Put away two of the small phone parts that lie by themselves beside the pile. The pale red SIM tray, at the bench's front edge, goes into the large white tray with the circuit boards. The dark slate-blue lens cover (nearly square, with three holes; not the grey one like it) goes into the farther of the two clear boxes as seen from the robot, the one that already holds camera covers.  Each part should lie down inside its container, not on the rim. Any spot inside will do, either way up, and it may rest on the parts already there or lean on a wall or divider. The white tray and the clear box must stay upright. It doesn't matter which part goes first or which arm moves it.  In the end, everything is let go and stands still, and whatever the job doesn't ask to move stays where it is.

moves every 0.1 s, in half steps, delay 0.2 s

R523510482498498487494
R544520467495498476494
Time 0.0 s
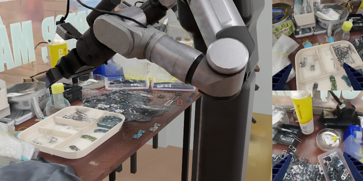C518 R477573629421558519525503597104e577570599 L449576503438558553563497577104e547549437

R548520461496496473490e502492541
R550524460497496475493e508490552
R529516477499496485500
R528518475497496486493
R542530468496496478494e507484550
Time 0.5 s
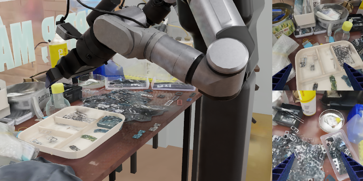C518 R488579621434574514523502597092e577568607 L449576503438558553563497577104e547549437

R530520474498498483500e512480561
R532522478501496484493
R543530466497496479493
R536524478498496483500e505452589
R534524479500494482493e497458566
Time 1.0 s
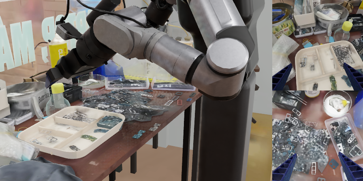C518 R498587613448585510522502597081e579563619 L449576503438558553563497577104e547549437

R545532469498496479494
R537528475498496483500
R539528474498496483493e493474532
R549534472497498479493e491468536
R544530476498496481500
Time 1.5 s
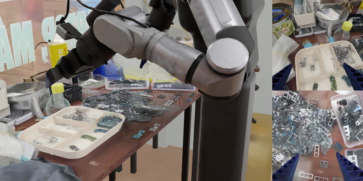C518 R508594606462592507520501598072e579555632 L449576503438558553563497577104e547549437

R545530474498496481494
R554532469498498481494e496486515
R556532473498498481500
R558532474496496482500
R560534473496498482500
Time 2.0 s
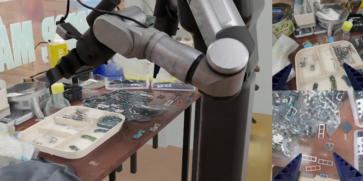C518 R519601600476597505518500598064e578551637 L449576503438558553563497577104e547549437

R560532473498498481500e500486513
R542522482498498487500e490478520
R532518489500498491500
R533518486499498489500
R531516487497498490500e493484512
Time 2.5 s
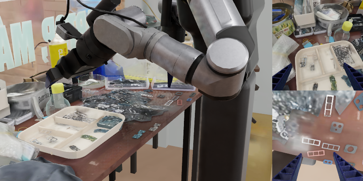C518 R533608594490600502516500599064e578549639 L449576503438558553563497577104e547549437

R525514492498500492500e488476521
R519510498500498496500
R515510495500498496500
R513508496e485482514
R511506495500500496500e478474519
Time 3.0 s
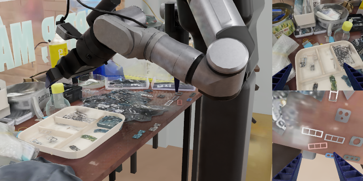C518 R539611592496600500515500599064e577546641 L449576503438558553563497577104e547549437

R511504499
R510506497498500496500
R512506497e486482511
R508504498e486482511
hold
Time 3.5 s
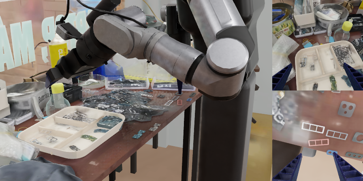C518 R542613590500600499515501599064e575543643 L449576503438558553563497577104e547549437

hold
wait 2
R496516502500498500500
R495532504500494500500
R498538505
R502532504501496497500e494496501
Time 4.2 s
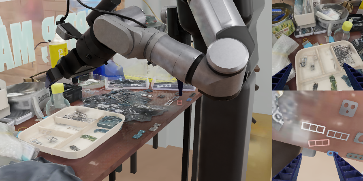C518 R542615591499600500513501599064e574542644 L449576503438558553563497577104e547549437

R503526501e490494503
R500520504
R500518504
R501512502
R502510499
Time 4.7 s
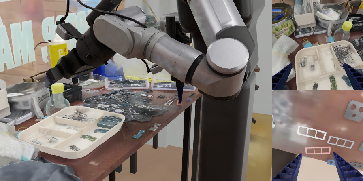C518 R541622591500600500511500599064e573542644 L449576503438558553563497577104e547549437

R499510498
R500506500500500500494
R502502499500500500494
R502502499500498500488
R500502500500498500488
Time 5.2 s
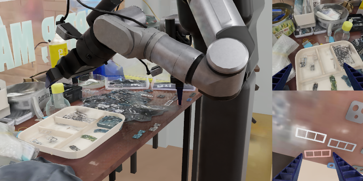C518 R541624591500600500511500599058e573542644 L449576503438558553563497577104e547549437

R500502500500500500488
R500502500500500500488
R500502500500500500494
R500502500500500500494
R500494500500500500494
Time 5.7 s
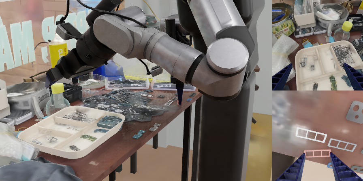C518 R542624591500600500510500599051e573542644 L449576503438558553563497577104e547549437

R500488500500500500504
R500490500
R498496501e492490506
Re494490505
hold
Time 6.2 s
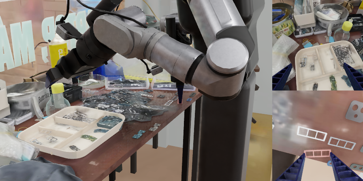C518 R542623591500600500510500599051e573542644 L449576503438558553563497577104e547549437

hold
hold
R486462485497496508500
R470426470494490516500
R455434457494488516500
R453458454495492513500
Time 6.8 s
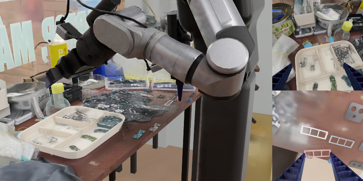C518 R540618589497600499508502600051e571541644 L449576503438558553563497577104e547549437

R453470454495492513500
R453476454495492513500e443498483
R450480451495492513500e437494480
R450482451496492511500
R450488451496492511500
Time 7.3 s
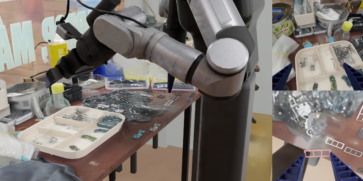C518 R527607576484598493499507600051e558541640 L449576503438558553563497577104e547549437

R448490452497492512500
R450492453497492512500
R450494451497492512500e453492472
R449498449496492511500e453490472
R448498452497492512500
